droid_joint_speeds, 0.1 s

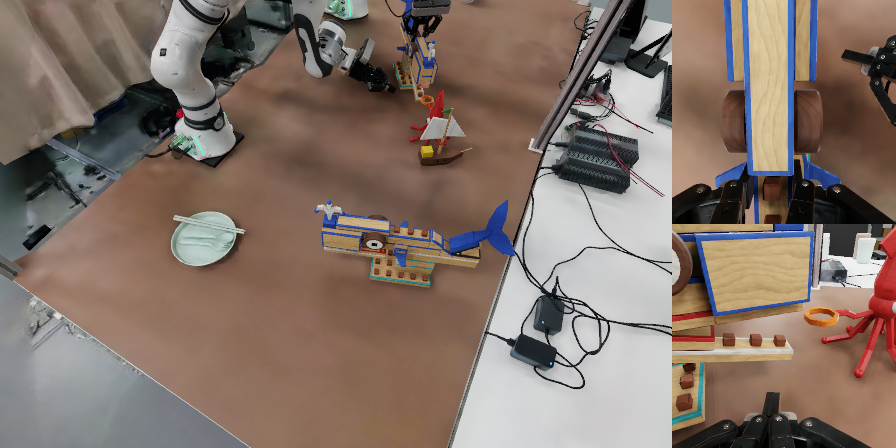R joints 29 38 31 -124 -129 117 148, 441 -26 68, 88 22 -42, 25 -97 0, 0. L joints -50 18 9 -109 -3 127 17, 465 118 185, 0 0 -100, -83 -56 0, 32. Camera 838 -1160 901, -28 50 -82, 88 48 -1

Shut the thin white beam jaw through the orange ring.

[0.00, 0.00, 0.00, 0.00, 0.00, 0.00, 0.00, 1.00, -0.01, 0.15, -0.01, 0.24, -0.02, -0.09, -0.01, 1.00]
